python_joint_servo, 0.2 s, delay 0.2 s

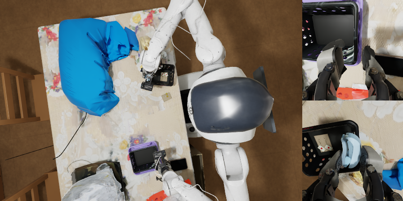R joints -19 -12 8 -128 -21 -13 69, 294 -243 147, 9 19 -98, 92 -40 1, 32. L joints 95 -7 -77 -124 53 -39 -34, 304 290 144, 21 -33 -92, -98 -10 -19, 28. Camera 304 -39 1348, 0 -4 -100, -99 15 0
right.servo_j([-0.335, -0.212, 0.140, -2.241, -0.362, -0.228, 1.201])
right.gripper.move(0.032)
left.servo_j([1.659, -0.116, -1.347, -2.163, 0.925, -0.684, -0.591])
left.gripper.move(0.028)

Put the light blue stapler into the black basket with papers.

right.servo_j([-0.429, -0.103, 0.055, -2.316, -0.557, -0.350, 1.052])
right.gripper.move(0.010)
